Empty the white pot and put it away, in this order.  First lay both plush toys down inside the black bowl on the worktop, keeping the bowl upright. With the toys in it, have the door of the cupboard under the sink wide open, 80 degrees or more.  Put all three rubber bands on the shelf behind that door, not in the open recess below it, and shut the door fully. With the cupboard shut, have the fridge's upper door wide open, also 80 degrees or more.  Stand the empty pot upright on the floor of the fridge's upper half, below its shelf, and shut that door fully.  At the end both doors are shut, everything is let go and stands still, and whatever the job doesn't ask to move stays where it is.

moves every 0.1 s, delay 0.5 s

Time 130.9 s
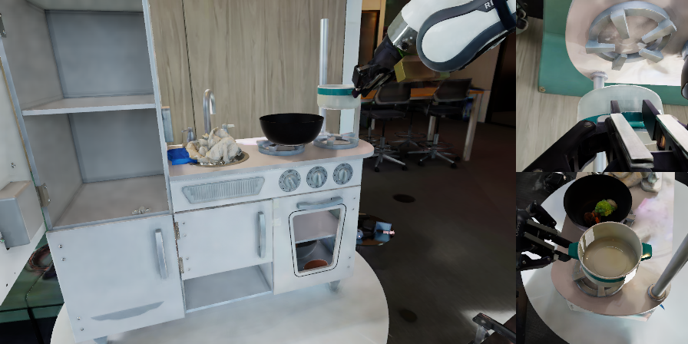C519 R567520461472569567408500462028e638461318

R502497496
R502498498
R502499499
hold
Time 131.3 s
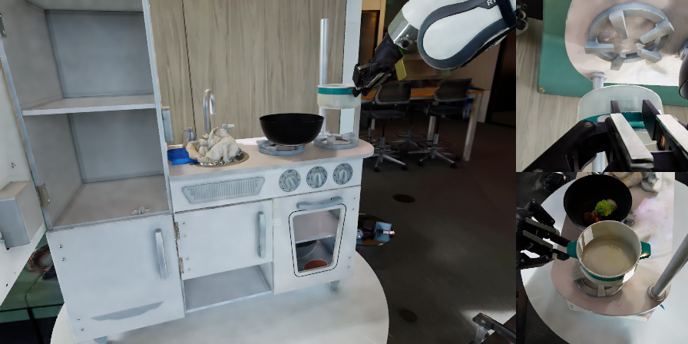C519 R567520461472569566408500461028e639461317

R502501501
R502502501
R501502501
hold
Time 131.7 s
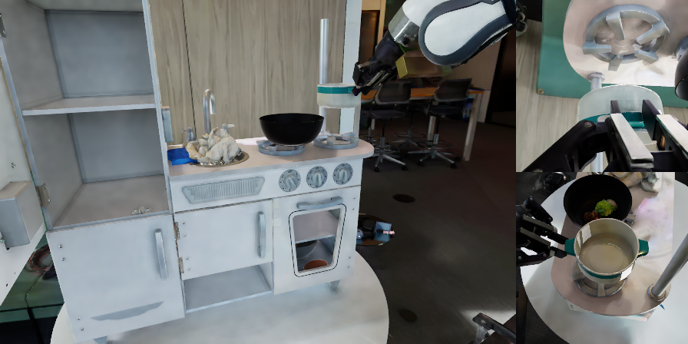C519 R567519459472570566408500461028e640462317

hold
hold
hold
hold
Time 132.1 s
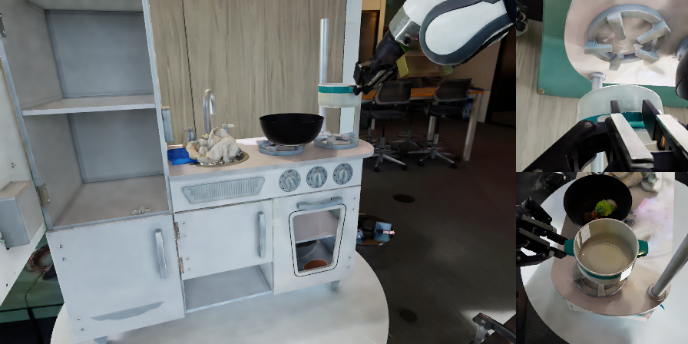C519 R567519459472570566408500461028e640462316

hold
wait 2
R495499494
R491497488501498500490
R483495474501495500490
